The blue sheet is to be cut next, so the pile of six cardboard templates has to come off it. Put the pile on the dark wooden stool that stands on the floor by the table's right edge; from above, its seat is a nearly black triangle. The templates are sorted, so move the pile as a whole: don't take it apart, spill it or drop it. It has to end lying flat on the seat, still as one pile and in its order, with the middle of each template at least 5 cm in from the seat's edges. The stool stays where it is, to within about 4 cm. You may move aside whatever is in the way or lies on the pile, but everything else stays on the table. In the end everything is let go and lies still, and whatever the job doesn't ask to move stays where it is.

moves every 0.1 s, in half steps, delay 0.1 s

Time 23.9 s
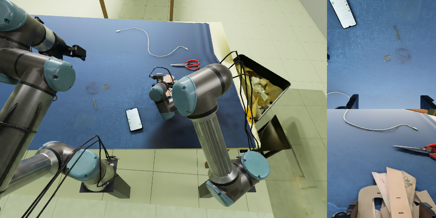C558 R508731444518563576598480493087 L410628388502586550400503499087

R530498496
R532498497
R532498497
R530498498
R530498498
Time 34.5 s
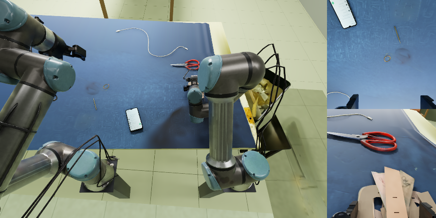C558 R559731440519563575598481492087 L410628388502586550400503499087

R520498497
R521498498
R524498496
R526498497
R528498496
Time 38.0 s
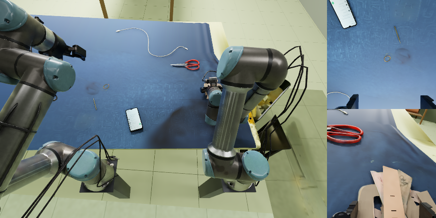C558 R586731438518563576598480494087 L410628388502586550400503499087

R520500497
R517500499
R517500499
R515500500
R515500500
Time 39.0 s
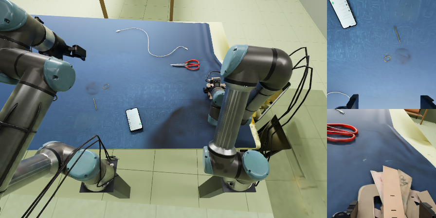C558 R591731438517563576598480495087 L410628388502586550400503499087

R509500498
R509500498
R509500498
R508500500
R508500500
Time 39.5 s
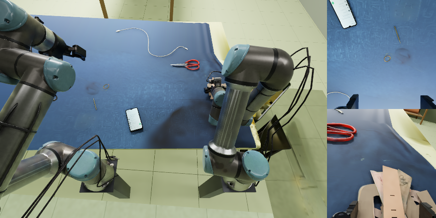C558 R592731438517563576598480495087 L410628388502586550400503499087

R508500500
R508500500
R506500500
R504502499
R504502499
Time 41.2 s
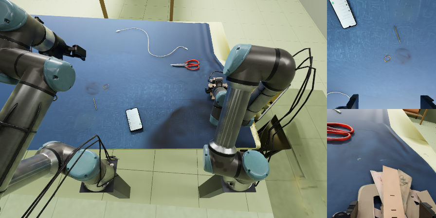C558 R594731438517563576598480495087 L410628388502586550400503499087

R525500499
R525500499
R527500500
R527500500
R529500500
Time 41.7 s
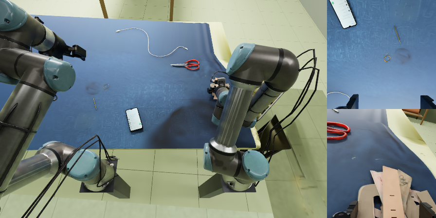C558 R598731437516563576598480496087 L410628388502586550400503499087

R529500500
R529500500
R529500500
R529500500
R530500498
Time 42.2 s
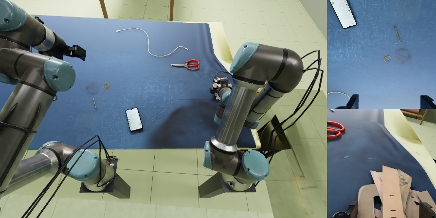C558 R602731438516563576598480496087 L410628388502586550400503499087

R530500498498498499500
R530500498
R530500498
R532500499
R532500499
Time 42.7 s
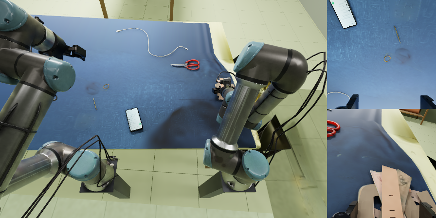C558 R606731437515563576598480497087 L410628388502586550400503499087

R532498499
R532498499
R530498498
R530498498
R530498498
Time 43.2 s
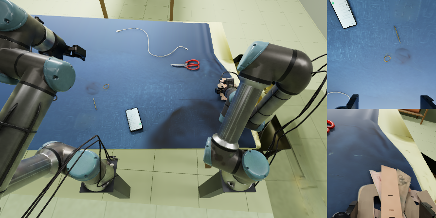C558 R611731437515563576598480497087 L410628388502586550400503499087

R530498498
R532498499
R532498499500498500500
R531498501
R531498501
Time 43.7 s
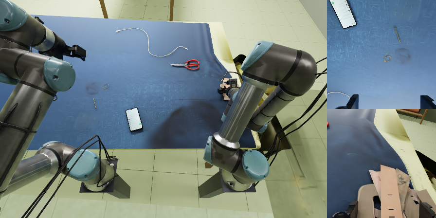C558 R615731437515563576598480497087 L410628388502586550400503499087

R531498501
R531498501
R531498501
R531498501
R529498500
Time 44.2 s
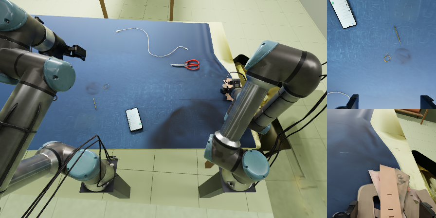C558 R619731437514563576598480498087 L410628388502586550400503499087

R523498500
R523498500
R521498500
R521498500
R521498500
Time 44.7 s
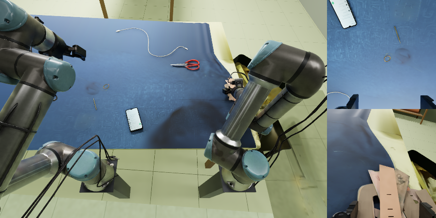C558 R623731437514563576598480498087 L410628388502586550400503499087

R521498500
R518498501
R516498501
R516498501500498500500
R515498500
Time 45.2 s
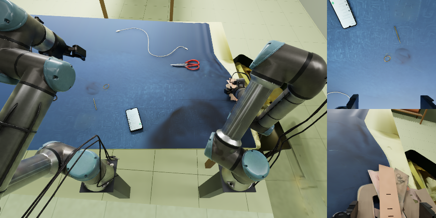C558 R625731437514563576598480498087 L410628388502586550400503499087

R515498500
R512498501
R512498501
R512498501
R510498501
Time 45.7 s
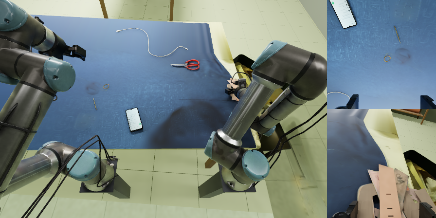C558 R627731437513563576598480499087 L410628388502586550400503499087

R510498501
R508498500
R510498501
R510498501
R510498501
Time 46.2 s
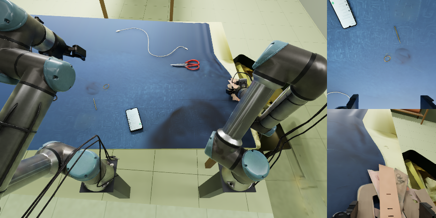C558 R628731437513563576598481499087 L410628388502586550400503499087

R510498501
R510498501
R508498500
R508498500
R506498502
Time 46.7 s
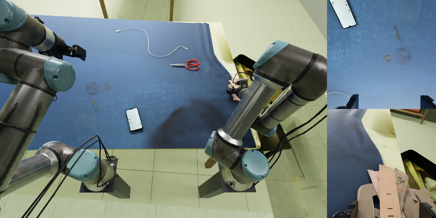C558 R629731437513563576598481499087 L410628388502586550400503499087

R504498501
R504498501
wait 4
R499488502
R496476501
R500450500
R500424500498498501500
R515414498486496513493
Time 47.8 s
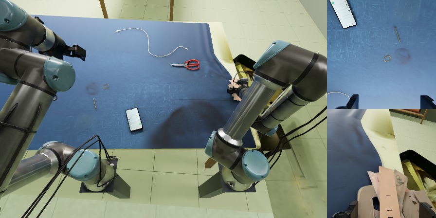C558 R629729437514564576598481499087 L410628388502586550400503499087

R529410494476492524493
R541420489465490534487
R549428487460488538487
R553436484457486542484
R553440482454486543488
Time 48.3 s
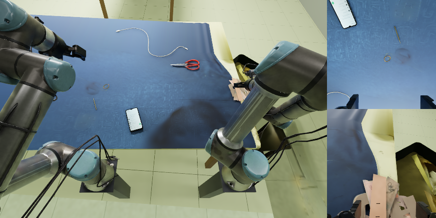C558 R634718436502574567600493505079 L410628388502586550400503499087

R553442482454486545485
R553442482454486545488
R553442482453486547485
R555442483453486547488
R555442483454486545484
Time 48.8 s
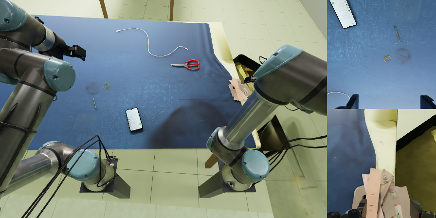C558 R642711433479586546598518511064 L410628388502586550400503499087

R556444481452486544487
R556444481452486544484
R556446481451486546487
R556446481451486546484
R555446483451486546487
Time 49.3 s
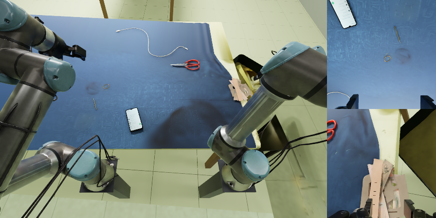C558 R650703431456587522590543509048 L410628388502586550400503499087

R551450483457486542487
R544456486463488535491
R532468490474492524494
R521478493483494516500
R511486497491498508500
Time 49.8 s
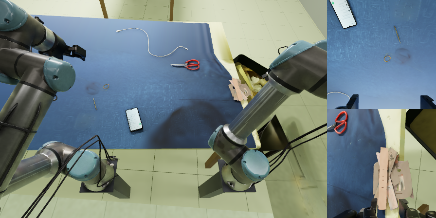C558 R657697429438578501578562504034 L410628388502586550400503499087

R507492498494498505500
R502496499
hold
hold
hold
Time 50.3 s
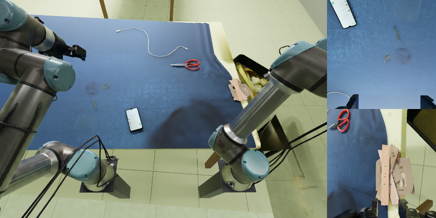C558 R659696428435576497576565502034 L410628388502586550400503499087

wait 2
R499504502501500502500
R500518506499496512500
R499540510497494526500
R500564515494490544500
R501586519493490560500
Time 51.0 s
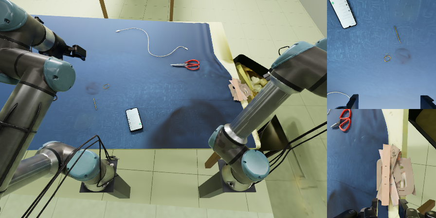C558 R658698429432573496573568503034 L410628388502586550400503499087

R502604521493490575500
R502616523494494586500
R502624523495498590500
R502626523495504590500
R502622523496510586500
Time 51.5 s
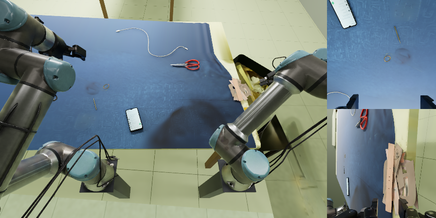C558 R659713432410543490542590503034 L410628388502586550400503499087

R500612521496514578500
R501596517498514566500
R501574513498514549500
R502550509497510530500
R501530504499506518500
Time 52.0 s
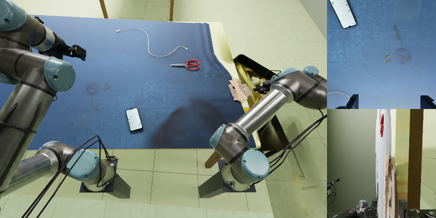C558 R659729435400506494506600500034 L410628388502586550400503499087

R501516502500504508500
R502508501
hold
hold
hold
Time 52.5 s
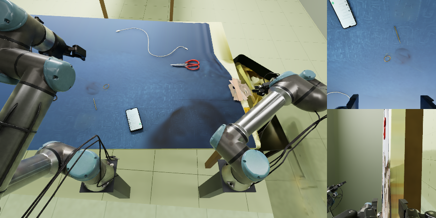C558 R659731435400500497500600500034 L410628388502586550400503499087

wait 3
R481500501
R439498501
R397498497
R384494498
R406494496
R435496496
R463496498
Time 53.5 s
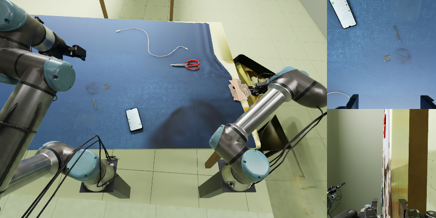C558 R647732435400500497500600500034 L410628388502586550400503499087

R480496498
R489496501
R494496500
R498496501
hold
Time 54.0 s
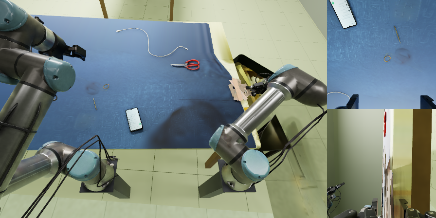C558 R643731434400500497500600500034 L410628388502586550400503499087

hold
hold
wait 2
R502500501500500500466
R500500500499500502466
R500502500499500502466
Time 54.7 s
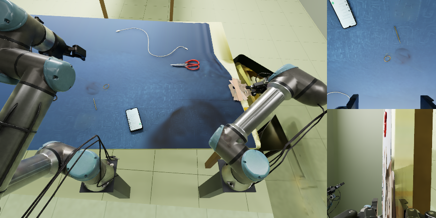C558 R643731435400500497500600500034 L410628388502586550400503499087

hold
R499504498500500500473
R499504498500500500488
R499502498500500500494
R498502499500500500494
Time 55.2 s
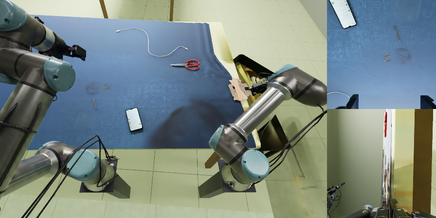C558 R643731435400500497500600500006 L410628388502586550400503499087

R500500500500500500494
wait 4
R502486501
R502474501
R508456500
R516442501
R537426502
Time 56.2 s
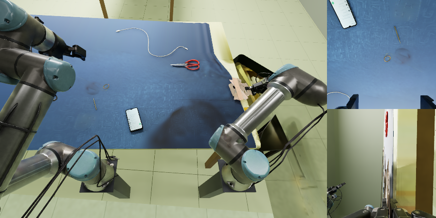C558 R643729435400500497500600500006 L410628388502586550400503499087

R556414502
R574406503
R586400504
R591398503
R593400502
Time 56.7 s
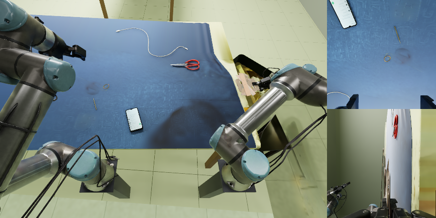C558 R652717435400500497500600500006 L410628388502586550400503499087

R580416502
R568428501
R548450501
R529470500
R517484499
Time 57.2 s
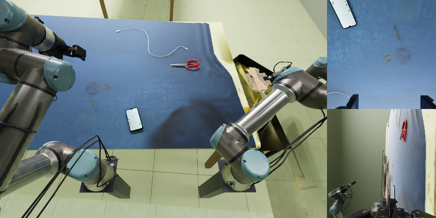C558 R663705435400500497500600500006 L410628388502586550400503499087

R509492498
R504496499
hold
hold
hold
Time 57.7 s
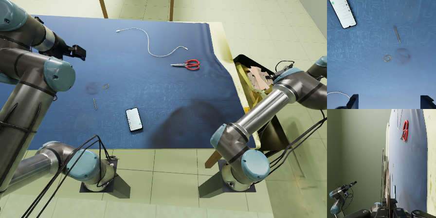C558 R665703435400500497500600500006 L410628388502586550400503499087

hold
R509512496500504500494
R540538484500514500494
R584580462500532500494
R632630432500552500494
R674678394500574500494
R646650407500562500494
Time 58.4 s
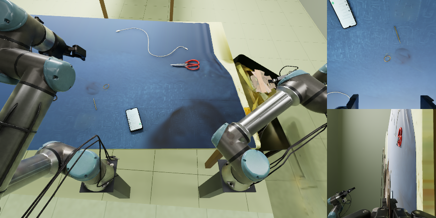C558 R674711431400500508500600500006 L410628388502586550400503499087

R664676372500576500494
R618630401500556500494
R636660362500572500494
R643686323500588500494
R615654348500574500494
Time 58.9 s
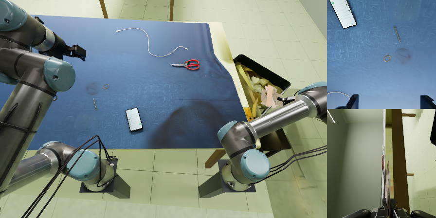C558 R696735414409500542500600500006 L410628388502586550400503499087

R616670315500590500494
R578622360500566500494
R576634330500580500494
R566638309500590500494
R557640289500600500494
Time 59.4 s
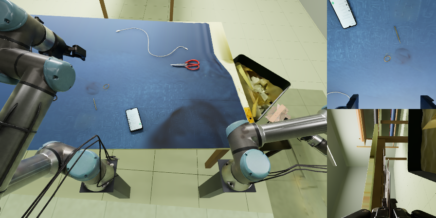C558 R712758390434500575500600500006 L410628388502586550400503499087

R539608330500580500494
R526592339500578500494
R514574356500572500494
R507560373500566500494
R502546399500552500494
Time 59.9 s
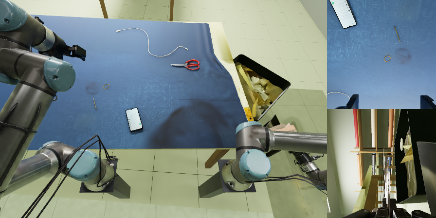C558 R719775363472500596499600500006 L410628388502586550400503499087

R499528433500536500494
R499516460500522500494
R499508481500512500494
R498504491
hold
